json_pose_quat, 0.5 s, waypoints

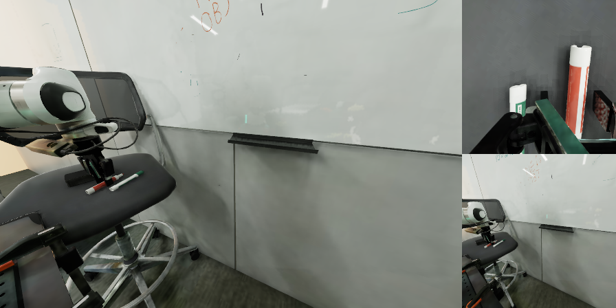R 347 316 21, 4 1 -100, -27 96 -1, 48. Camera 249 -316 302, 75 55 -38, 59 -81 -2
{"arm": {"position": [0.347, 0.316, 0.021], "rotation": [0.021, -0.135, 0.991, 0.000], "gripper": 0.048}}

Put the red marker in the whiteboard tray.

{"arm": {"position": [0.353, 0.322, 0.014], "rotation": [0.020, -0.135, 0.991, 0.000]}}
